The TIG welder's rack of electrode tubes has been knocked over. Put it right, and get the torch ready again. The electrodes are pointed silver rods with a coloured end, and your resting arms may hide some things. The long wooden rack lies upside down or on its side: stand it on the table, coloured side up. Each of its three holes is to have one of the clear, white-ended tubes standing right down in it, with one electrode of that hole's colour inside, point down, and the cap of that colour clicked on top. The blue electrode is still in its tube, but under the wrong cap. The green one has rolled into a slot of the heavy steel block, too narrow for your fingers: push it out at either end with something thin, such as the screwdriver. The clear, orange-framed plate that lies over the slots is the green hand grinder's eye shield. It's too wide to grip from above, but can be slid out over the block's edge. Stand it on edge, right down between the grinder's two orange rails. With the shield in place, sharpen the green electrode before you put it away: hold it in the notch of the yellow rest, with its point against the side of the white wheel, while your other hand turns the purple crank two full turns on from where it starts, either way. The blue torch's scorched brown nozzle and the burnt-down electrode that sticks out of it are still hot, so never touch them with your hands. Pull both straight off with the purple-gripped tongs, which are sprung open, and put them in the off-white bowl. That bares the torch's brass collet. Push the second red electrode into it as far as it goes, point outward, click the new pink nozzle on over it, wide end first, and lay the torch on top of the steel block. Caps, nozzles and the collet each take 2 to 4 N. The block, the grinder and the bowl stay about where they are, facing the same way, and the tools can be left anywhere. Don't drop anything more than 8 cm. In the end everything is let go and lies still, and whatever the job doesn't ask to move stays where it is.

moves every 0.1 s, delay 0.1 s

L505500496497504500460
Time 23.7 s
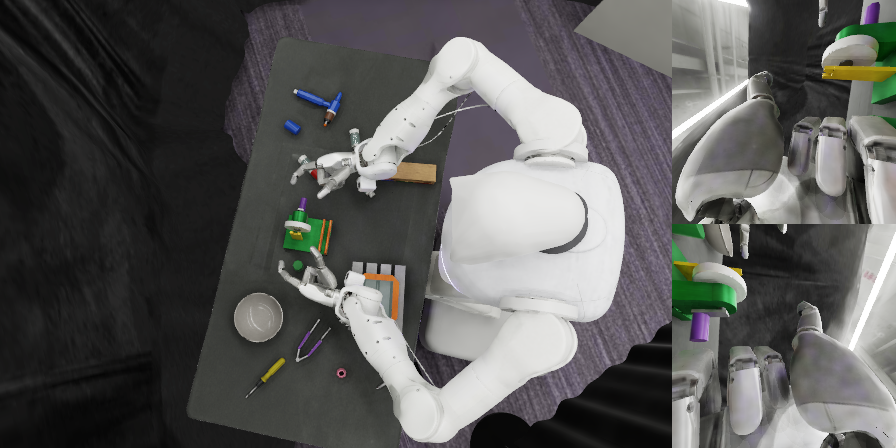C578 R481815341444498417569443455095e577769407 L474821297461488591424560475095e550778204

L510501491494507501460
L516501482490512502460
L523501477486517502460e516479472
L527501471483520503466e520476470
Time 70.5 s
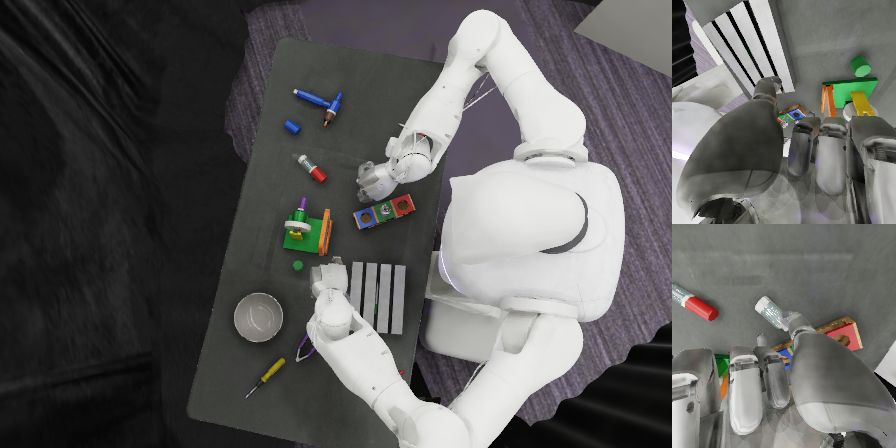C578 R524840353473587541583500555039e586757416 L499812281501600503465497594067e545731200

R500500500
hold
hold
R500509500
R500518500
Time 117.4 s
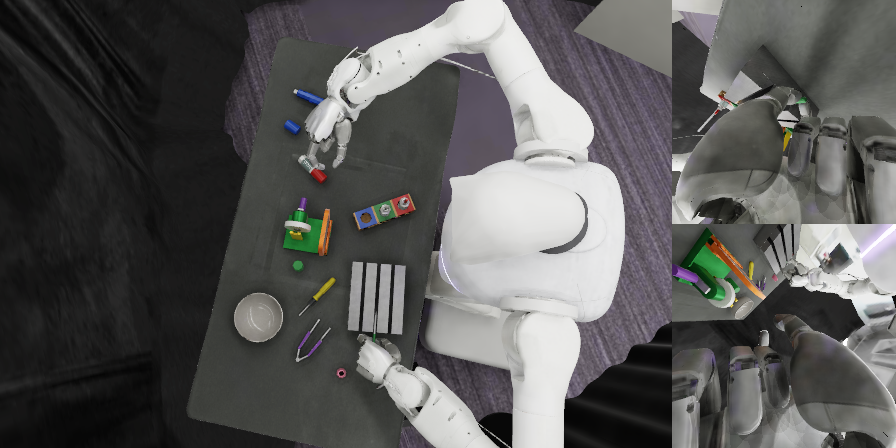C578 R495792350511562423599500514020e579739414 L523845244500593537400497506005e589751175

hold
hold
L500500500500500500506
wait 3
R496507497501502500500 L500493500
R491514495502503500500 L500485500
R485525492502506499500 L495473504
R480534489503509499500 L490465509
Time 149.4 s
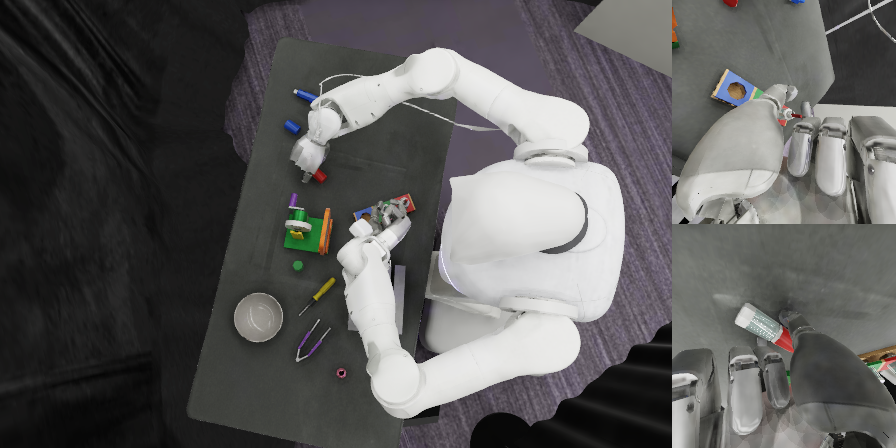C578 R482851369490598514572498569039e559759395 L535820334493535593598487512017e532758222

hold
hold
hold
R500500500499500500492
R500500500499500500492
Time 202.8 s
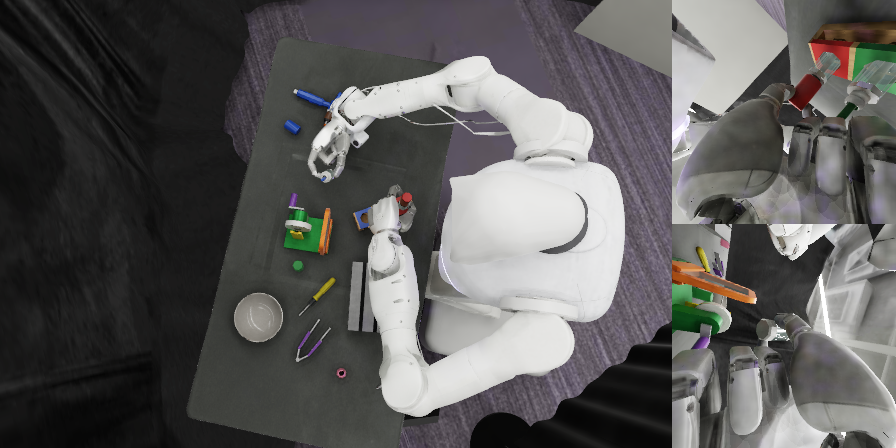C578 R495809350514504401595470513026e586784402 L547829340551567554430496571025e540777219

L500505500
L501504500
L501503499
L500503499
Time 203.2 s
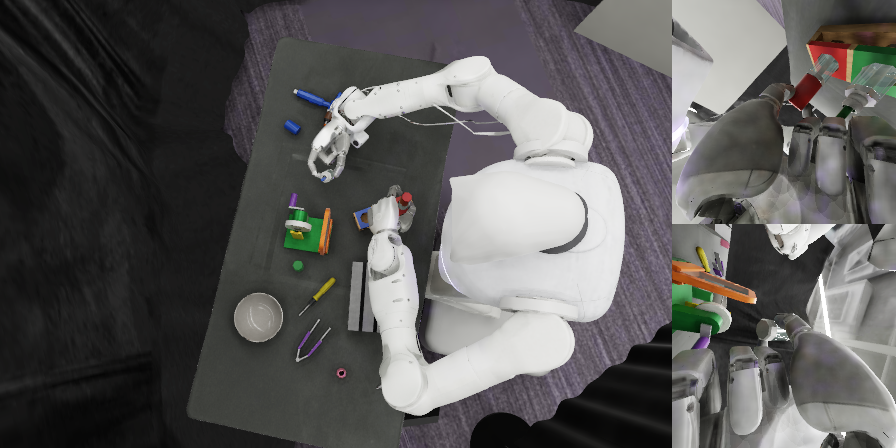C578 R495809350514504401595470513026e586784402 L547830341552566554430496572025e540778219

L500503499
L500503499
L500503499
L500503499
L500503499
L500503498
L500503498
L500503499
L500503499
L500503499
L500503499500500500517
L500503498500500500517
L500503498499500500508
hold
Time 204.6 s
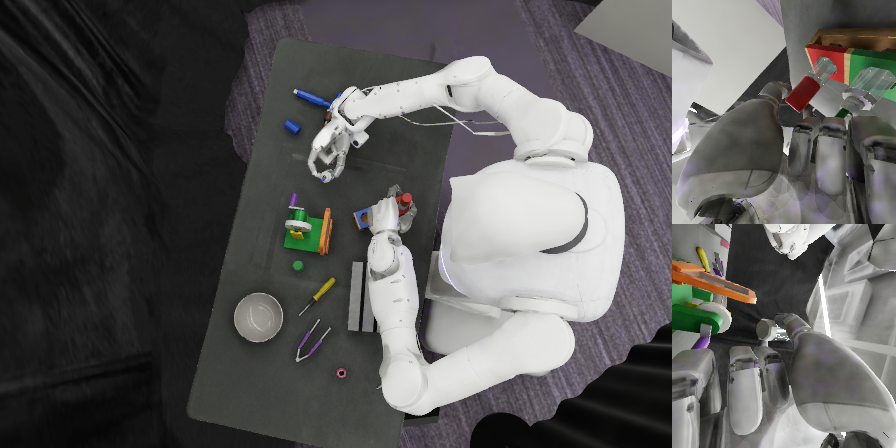C578 R495809350514504401595470513026e586784402 L547831340552566554430496572035e540778219

hold
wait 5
R502492499 L500492500500500500505
R504485498499500500490 L501483500500500500505
R507474497 L498470499
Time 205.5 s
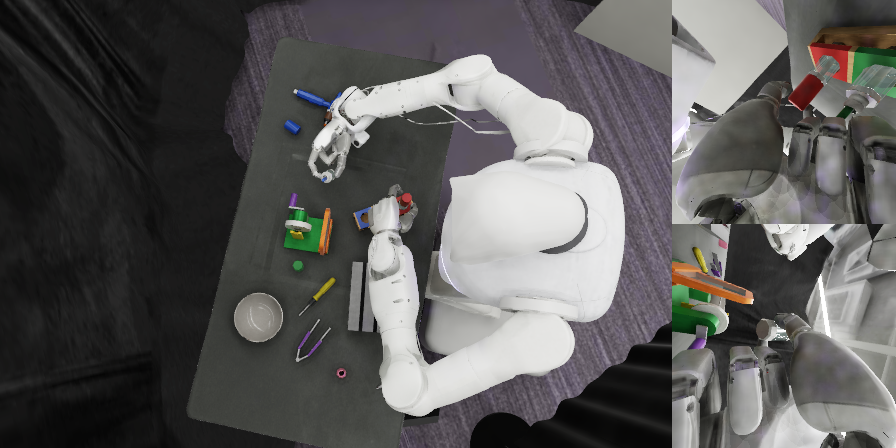C578 R495808350515504401595470513026e587784403 L547830340552566554430496572037e540777219

R510465494498501500490 L495461498501499500500
R515467492497501500490e523497511 L488453496502498500500
R520473489497501500490e524498509 L483447493502497499500
R524490486497501500490 L480447492502497499500
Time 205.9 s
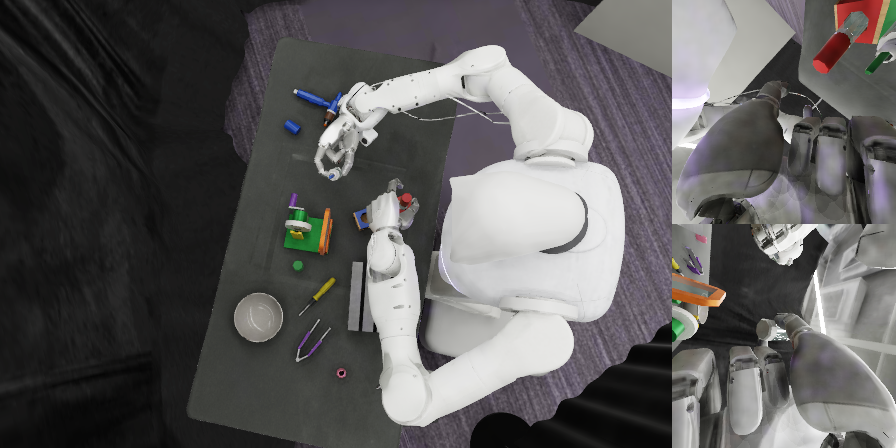C578 R501793346514500401595471513026e595782408 L544810339551565556429495570039e539770213

R526505485497501500490 L479448492502497499500
R521520487497501500490 L471457489503496499500
R516531490497501500490 L464466487504495498500
R512530492 L456482484505494497500
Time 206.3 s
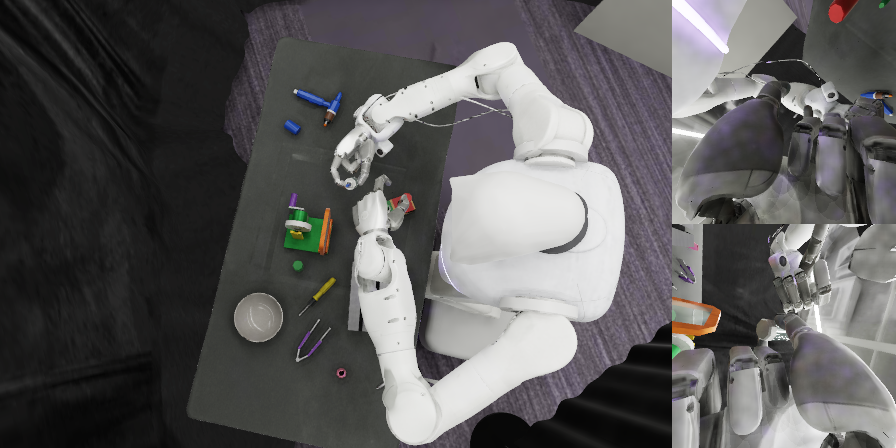C578 R511797340512495401595472513026e602783409 L532790334549562561425494566039e540762208

R508526495499501500490e506518487 L450495481506494497500
R505518497e506517487 L453505482505494497500
R503512497 L458511484504494497500
R501505499 L469515489504496497500
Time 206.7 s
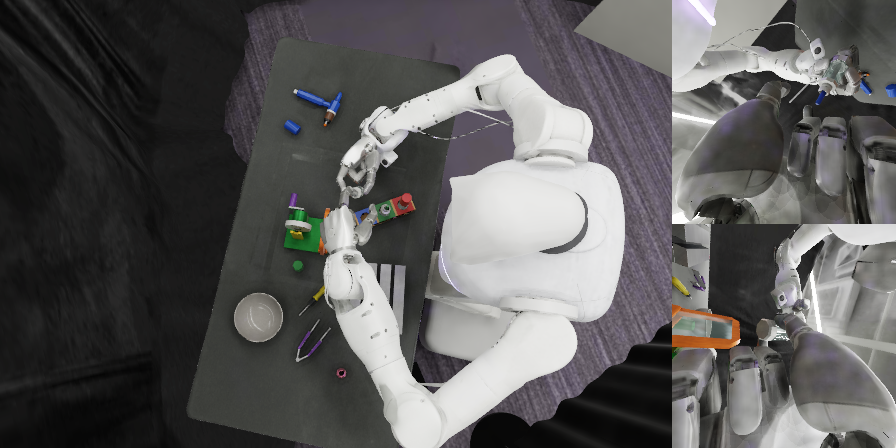C578 R514807338511494401595472513026e605788405 L511788326546555570419493558039e541762205

L477517494503497498500
Re503507494 L491517503
Re503508493 L502515511501499500500
L505510511
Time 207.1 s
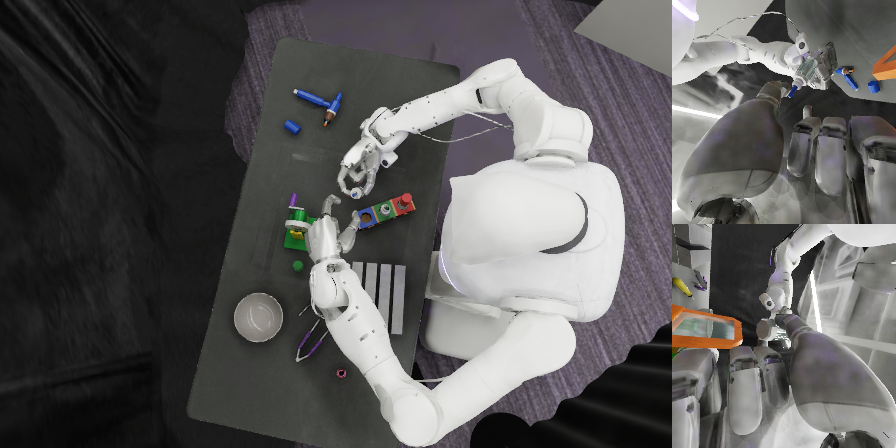C578 R515808338511494401595472513026e606790404 L504795325544551574416493554039e541765207

L505507509
L503504505
hold
Le498496501
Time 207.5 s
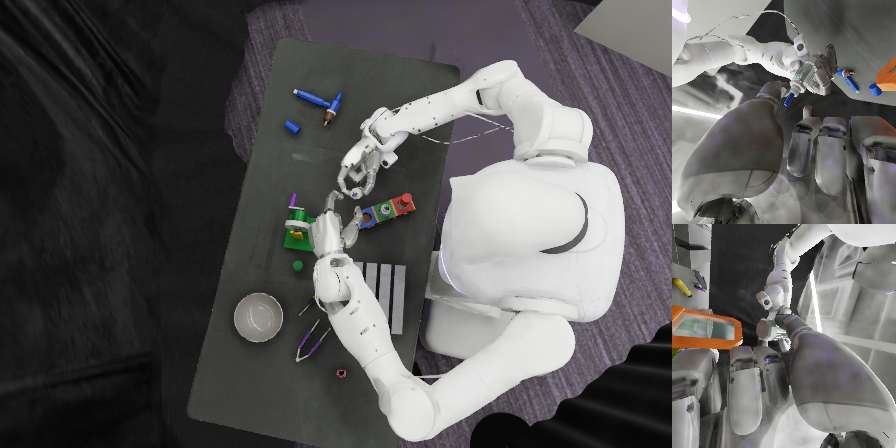C578 R515808338511494401595472513026e606791403 L505798328544551574416493554039e540767209

Le498496501
L500498501
hold
hold
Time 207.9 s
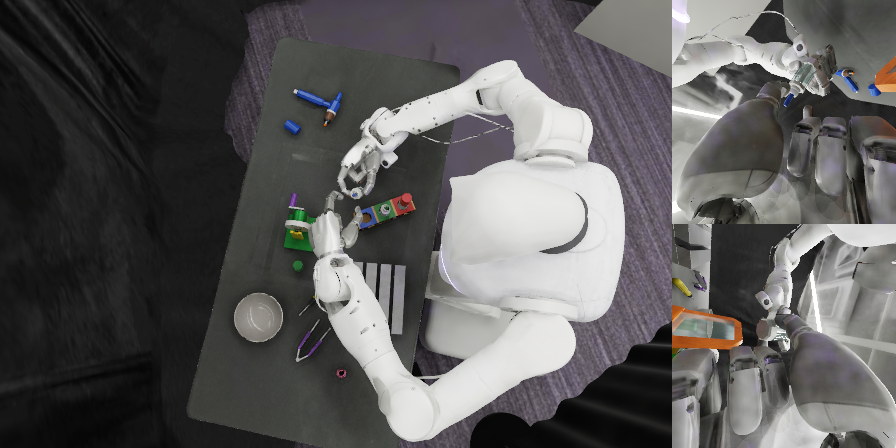C578 R515808338511494401595472513026e606791403 L505798328544551574416493554039e540766209

L503502506
L507505512499501500500
L510510516
L511511518498500501500
L509509513
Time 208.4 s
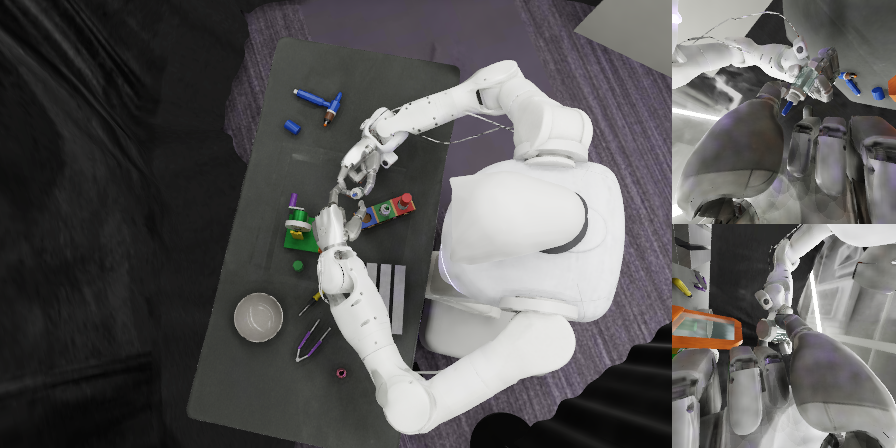C578 R515808338511494401595472513026e606791403 L508801334544552573417493555039e539767212

L506506509
L503504504
hold
hold
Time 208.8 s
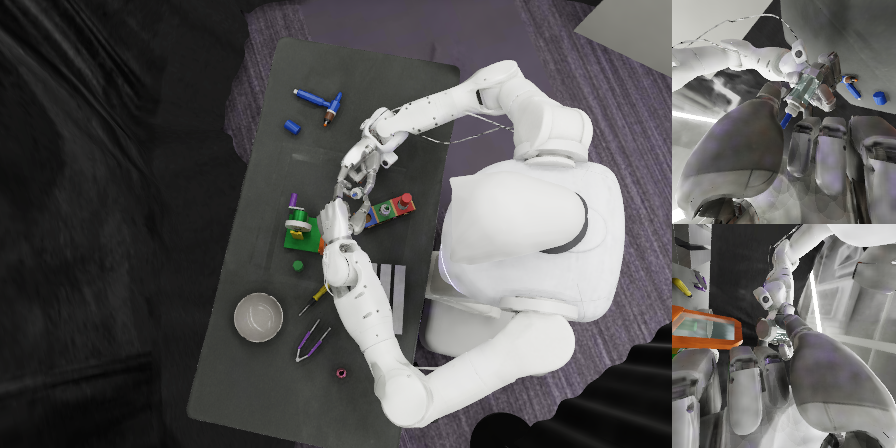C578 R515808338511494401595472513026e606791403 L510803337544553573417494555039e538768214

hold
L500500500500500500492
L500500500500500500492
L500500500500500500484
L500500500500500500484
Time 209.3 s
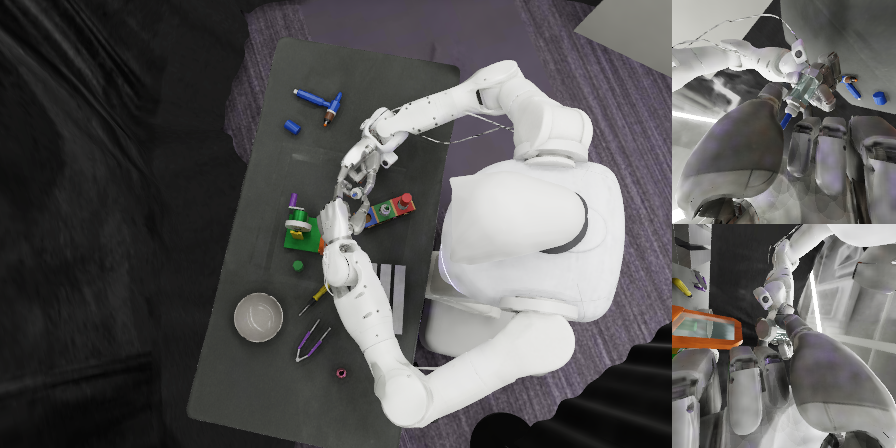C578 R515808338511494401595472513026e606791403 L511803337544553573417494555030e538768214

L499500500500500500486
L499500500500500500492
L500500500500500500492
L500500500500500500492
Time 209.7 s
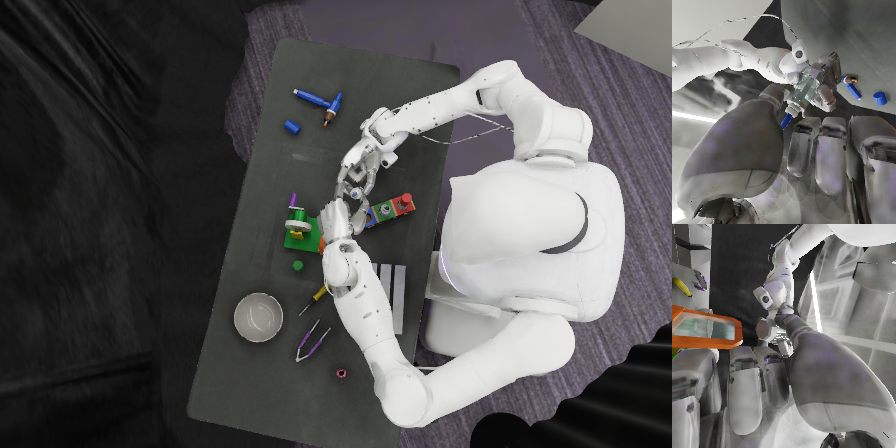C578 R514808338511494401595472513026e606791403 L511803337544553573417494555026e538768215

hold
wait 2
R500500500499500500524
R500500500499500500524
R500500500500500500513
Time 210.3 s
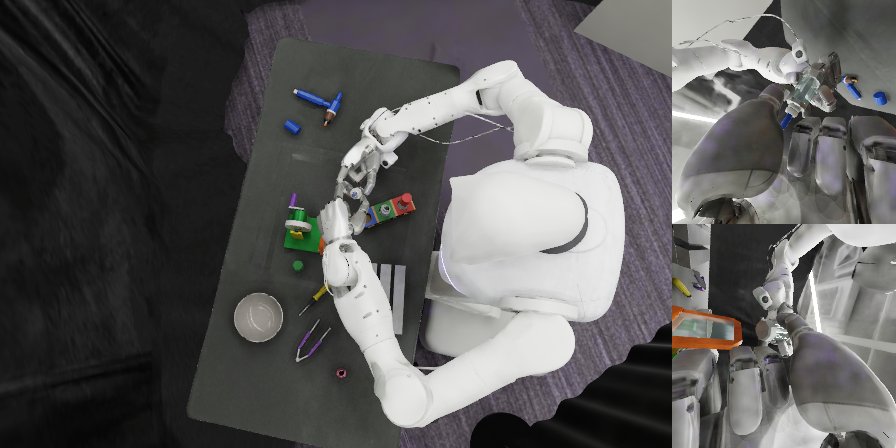C578 R515808338512493401595472513036e606791403 L511803337544553573417494555026e538768215

hold
hold
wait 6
R499501508
R498501515
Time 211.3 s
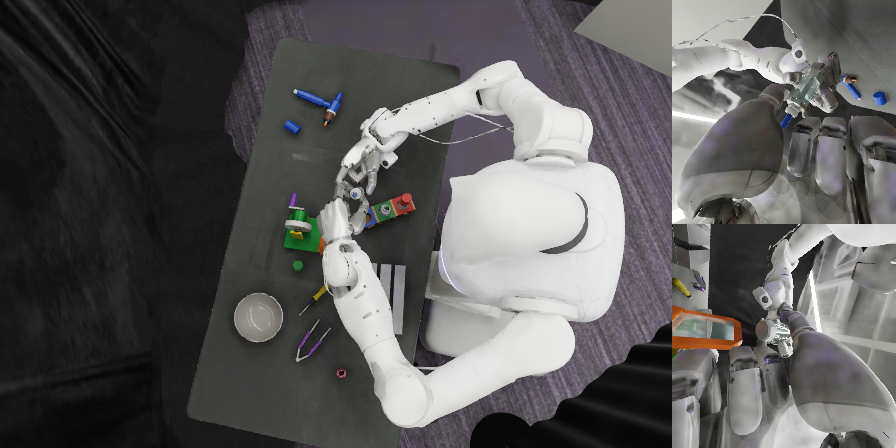C578 R515808338512493401595472513043e606791403 L510803337544553573417494555026e538768215

R497501524
R497501531
R494497525e498504496 L503507498497499501490
R491494518e497507493 L505515496493497503490
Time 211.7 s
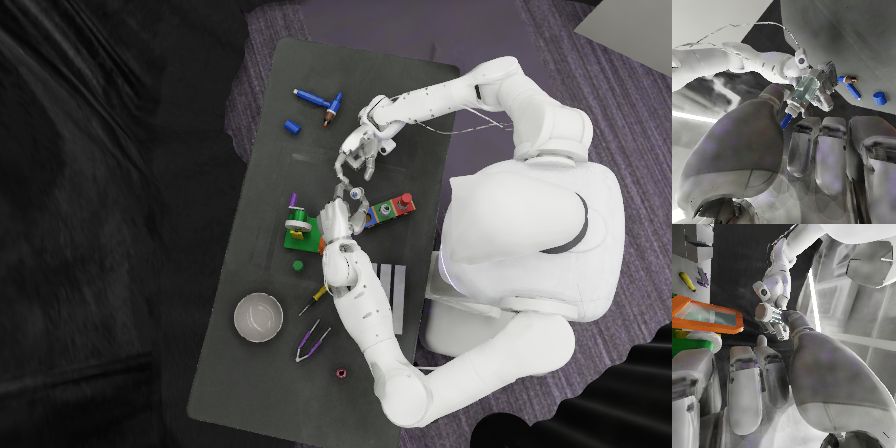C578 R513808349511493401595472513043e605789404 L511804337543554572417494555026e538768214

R486488507 L509526493487494506490
R480481500 L513534490482492508490
R476477497 L514536489481492509490
R473474496 L514537489481492509490
